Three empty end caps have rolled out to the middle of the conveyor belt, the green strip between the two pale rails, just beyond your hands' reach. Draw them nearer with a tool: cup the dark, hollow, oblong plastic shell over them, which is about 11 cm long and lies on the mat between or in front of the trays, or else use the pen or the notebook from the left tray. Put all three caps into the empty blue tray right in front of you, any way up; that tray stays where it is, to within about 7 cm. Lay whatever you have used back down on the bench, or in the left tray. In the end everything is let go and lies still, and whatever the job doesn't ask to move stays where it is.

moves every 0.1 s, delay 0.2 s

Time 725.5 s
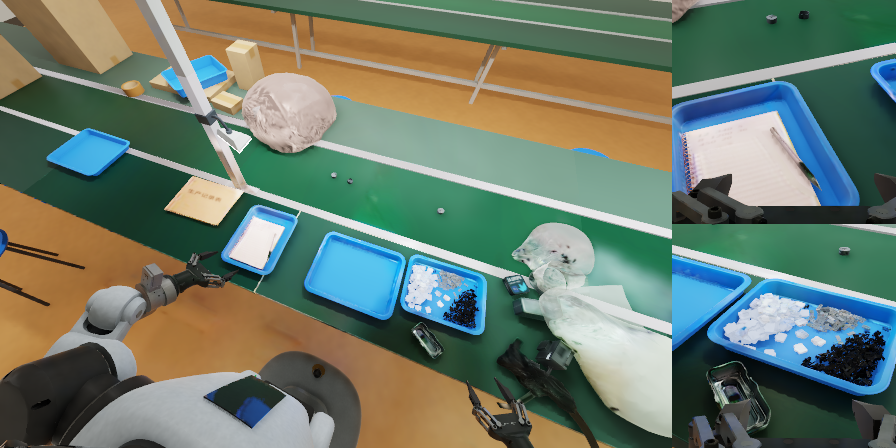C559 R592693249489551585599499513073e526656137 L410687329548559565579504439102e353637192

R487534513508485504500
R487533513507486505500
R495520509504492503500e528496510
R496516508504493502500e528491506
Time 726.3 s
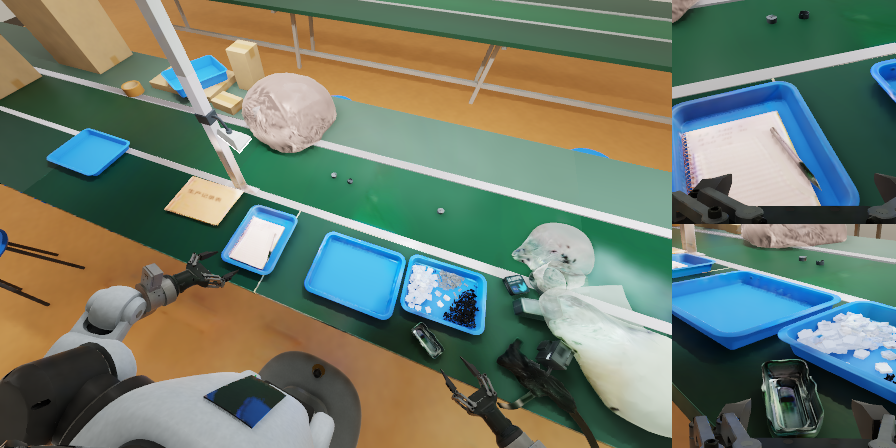C559 R582713258454530584588502547072e548657149 L410687329548559565579504439102e353637192

R497512502501496500500
R497508503501497501500
R498506503501497501500e515493506
R499504504502497501500e518490505
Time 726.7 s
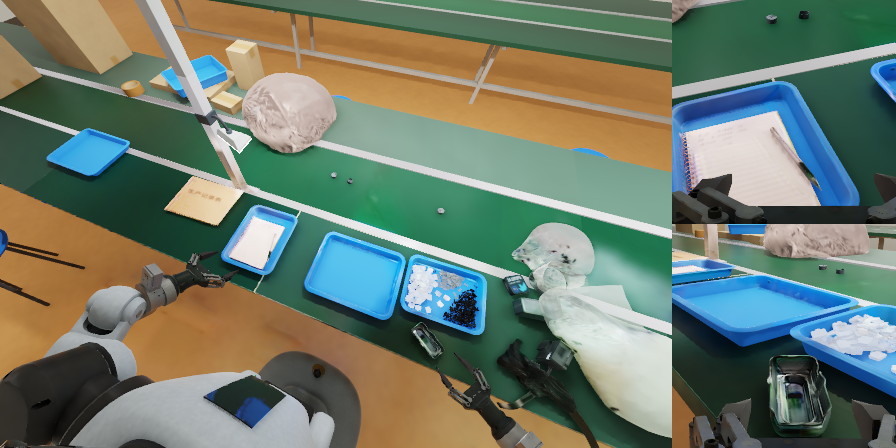C559 R580717259449527582585501553072e554656153 L410687329548559565579504439102e353637192

R499507501
R498507501501498500500
R498505502501497500500
R498503502e511493504
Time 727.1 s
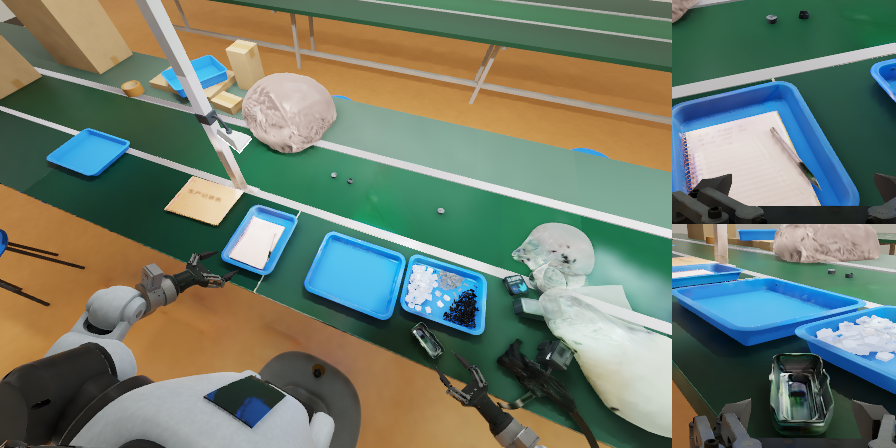C559 R580718261447525581584501555072e558655155 L410687329548559565579504439102e353637192

Re510491500
R500503498
hold
hold
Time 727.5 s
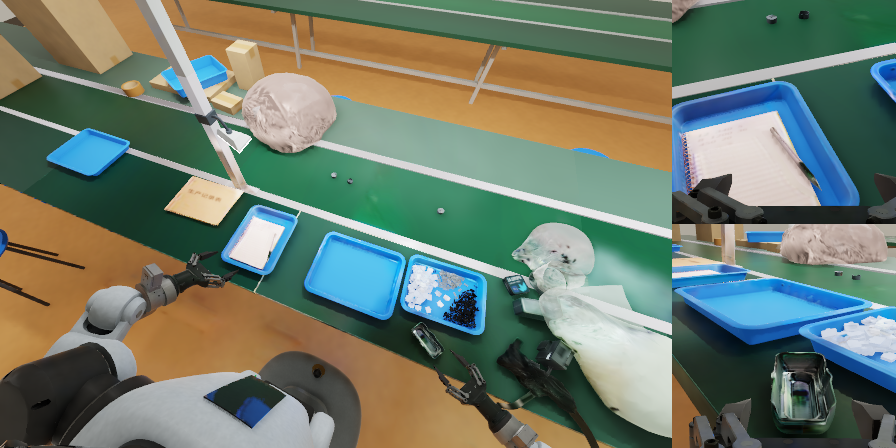C559 R579719261445524580582500557072e561654157 L410687329548559565579504439102e353637192

hold
hold
R497504506501501500500
R493509512
R490511514
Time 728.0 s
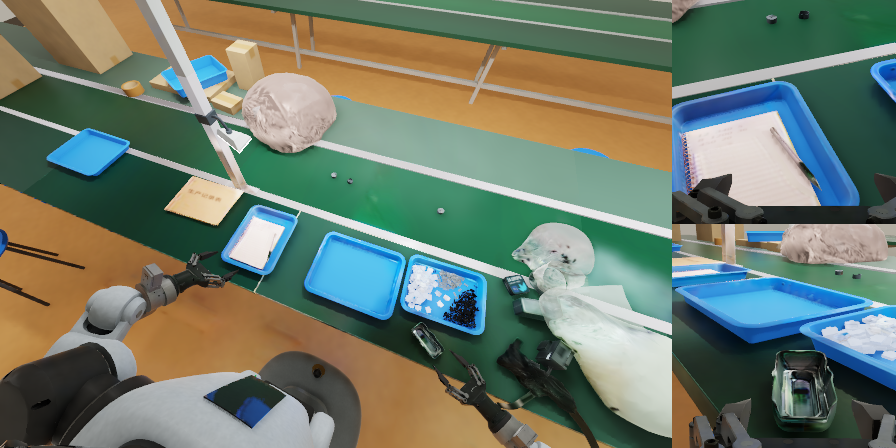C559 R579720262445524580583500556072e561655157 L410687329548559565579504439102e353637192

R492510514500501500500e502502505
R495507511e504499503
R495505506
R498502504500500500460
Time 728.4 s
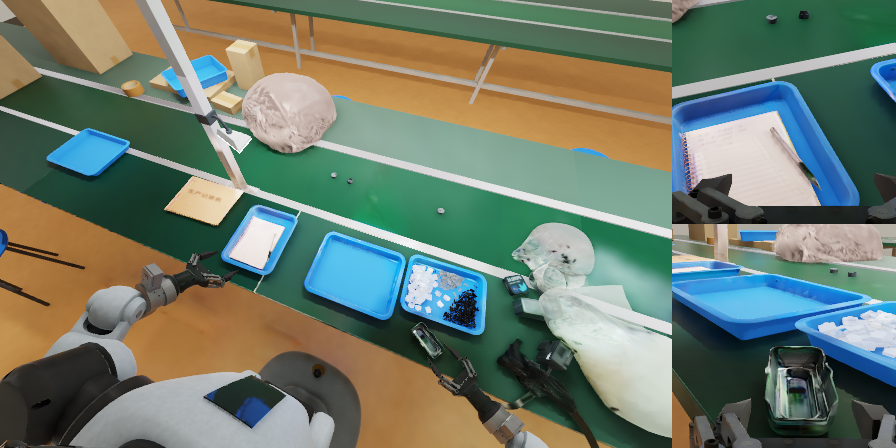C559 R576724267446524581583500555072e560656159 L410687329548559565579504439102e353637192

R499501502500500500460
R499501500500500501463
R500501500500500501475
R500501500500501500475
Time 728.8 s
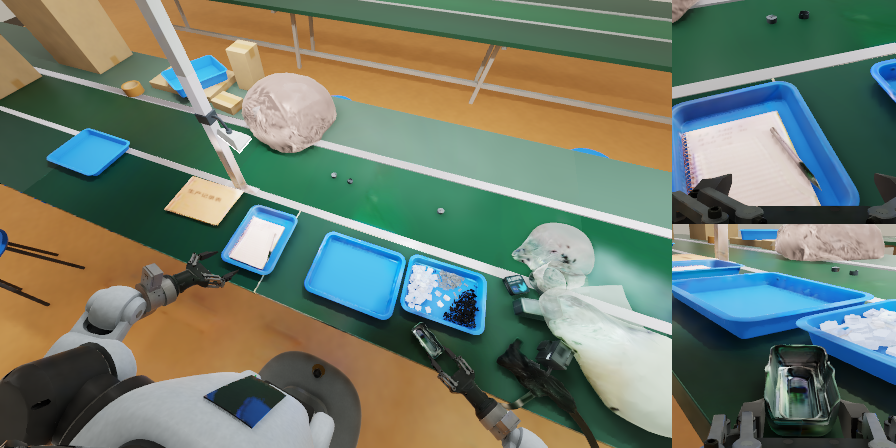C559 R576724268446524581583500555051e561656160 L410687329548559565579504439102e353637192

R499501500500501500475
R499491499
R499482499
R502472501
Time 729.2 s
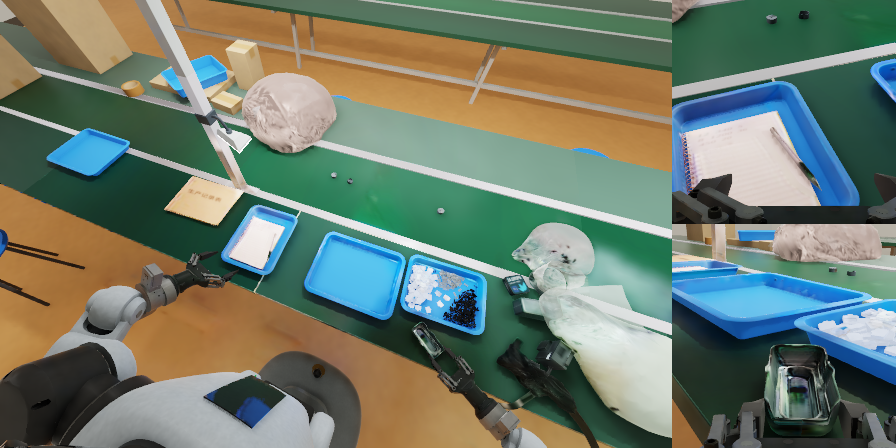C559 R575724268447523581584500555051e561656159 L410687329548559565579504439102e353637192

R501467501
R500471501e509479485
R499477500e509481489
R498489499
